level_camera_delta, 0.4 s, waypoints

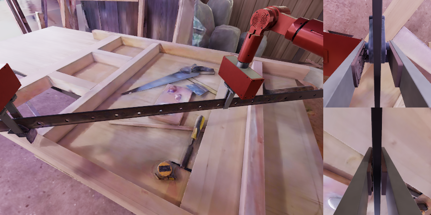R 254 407 454, -4 100 -1, 20 0 -98, 5. L -440 366 311, -6 100 -1, -21 0 98, 25. Base. Camera 532, 0 68 73, 100 0 0

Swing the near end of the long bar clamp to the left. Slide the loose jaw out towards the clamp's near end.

R498500501500500502495 L500500499500500500475 B511515490
